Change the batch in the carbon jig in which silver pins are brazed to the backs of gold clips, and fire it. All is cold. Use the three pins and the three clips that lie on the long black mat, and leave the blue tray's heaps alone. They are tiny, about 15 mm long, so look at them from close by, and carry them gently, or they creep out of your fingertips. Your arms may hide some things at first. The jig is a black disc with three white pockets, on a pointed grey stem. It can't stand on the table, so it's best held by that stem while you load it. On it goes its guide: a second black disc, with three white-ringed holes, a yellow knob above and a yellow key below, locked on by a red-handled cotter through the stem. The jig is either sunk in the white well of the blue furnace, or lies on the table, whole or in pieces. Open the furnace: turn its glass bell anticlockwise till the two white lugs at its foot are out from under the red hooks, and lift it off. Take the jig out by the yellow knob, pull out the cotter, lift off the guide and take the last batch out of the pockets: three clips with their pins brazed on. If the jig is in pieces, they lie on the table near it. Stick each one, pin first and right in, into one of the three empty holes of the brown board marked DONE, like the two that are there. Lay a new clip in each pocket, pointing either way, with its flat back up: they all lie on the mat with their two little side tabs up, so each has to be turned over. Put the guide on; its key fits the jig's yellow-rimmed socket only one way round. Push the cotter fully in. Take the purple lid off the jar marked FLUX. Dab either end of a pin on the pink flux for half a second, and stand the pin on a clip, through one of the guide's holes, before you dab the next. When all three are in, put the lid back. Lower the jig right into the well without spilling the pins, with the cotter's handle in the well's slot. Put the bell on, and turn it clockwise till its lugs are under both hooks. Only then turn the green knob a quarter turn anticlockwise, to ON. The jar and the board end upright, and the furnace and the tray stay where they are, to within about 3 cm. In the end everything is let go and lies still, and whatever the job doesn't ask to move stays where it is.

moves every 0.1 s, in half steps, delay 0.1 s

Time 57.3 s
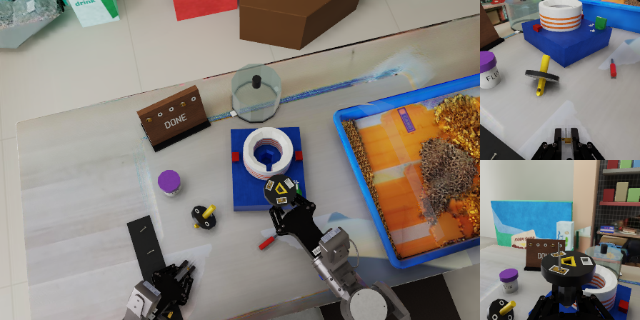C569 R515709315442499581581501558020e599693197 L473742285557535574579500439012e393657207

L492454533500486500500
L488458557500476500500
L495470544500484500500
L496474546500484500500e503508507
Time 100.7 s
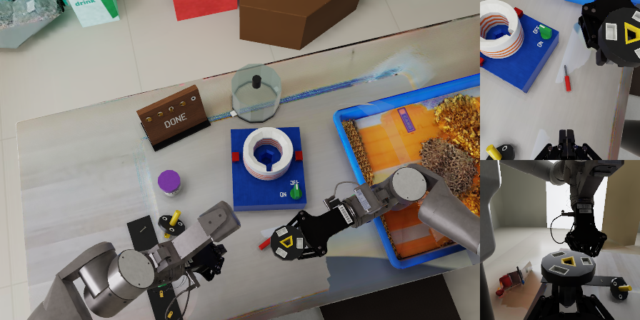C569 R516704285411498455455500589020e627670264 L492711287553580527551496414001e394651218

L466554494489484516500
L462558498489482518500
L468554495489486514500e505502517
L466554496489484514500e507498519
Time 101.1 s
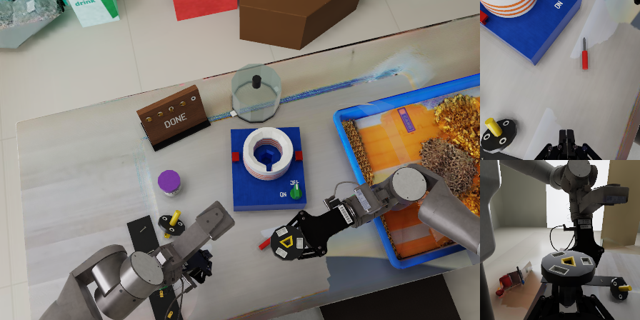C569 R516704285411498455455500589020e627670264 L483724286538589527563497422001e396656220

L462556500489482518500
L466552498489484516500
L487530496493492507500
L492526497493492507500e506484525
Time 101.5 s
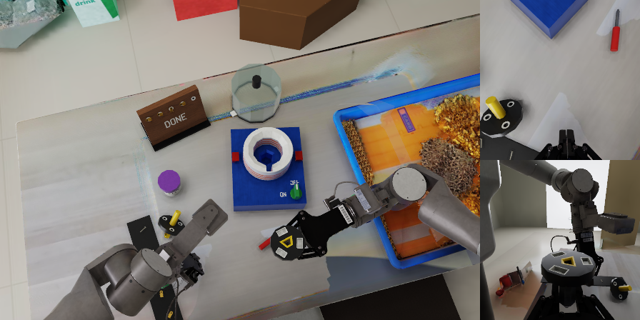C569 R516704285411498455455500589020e627670264 L476734286525594524571499430001e398657224

L492530499492490509500e510480536
L488530502492492509500
L492524501493492507500
L494520501495492505500
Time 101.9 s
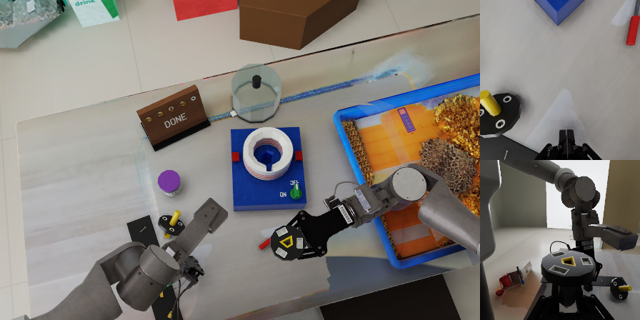C569 R516704285411498455455500589020e627670264 L475739286519596521576499435001e399655229

L496518497495496505500e508482524
L496512497e504472523
L495508503
L498512502
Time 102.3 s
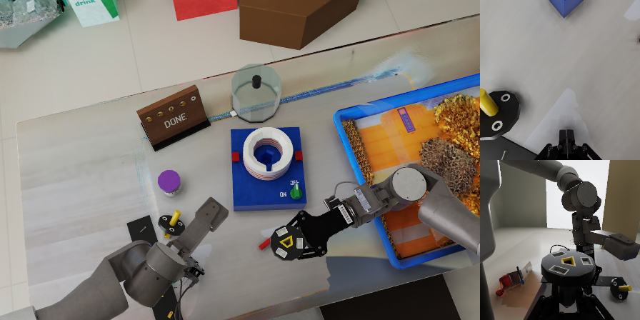C569 R516704285411498455455500589020e627670264 L474742286515597519578500437001e401654232

L500516498
L500512498e502484512
L502506498500498500522e502482512
L498500502500500500522
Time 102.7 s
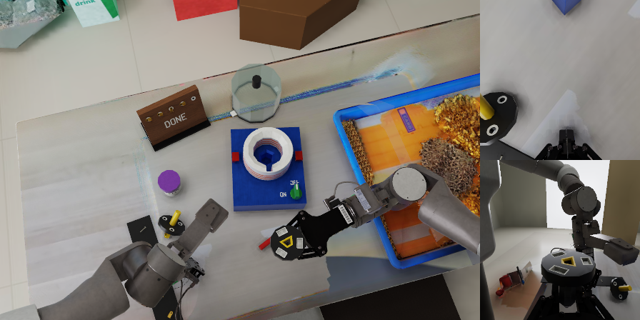C569 R516704285411498455455500589020e627670264 L474745286515597519578500437003e401653233

L500500498500500500516
hold
hold
hold
